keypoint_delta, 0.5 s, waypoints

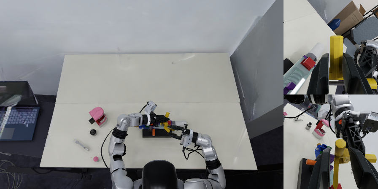R 121 916 274, -95 4 30, 22 -61 76, 25. L 112 921 333, 95 26 14, 29 -70 -65, 16. Camera 1138, -1 89 45, 100 1 0

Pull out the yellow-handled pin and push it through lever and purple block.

R487499505499502495499496501 L500500499496511512505489491
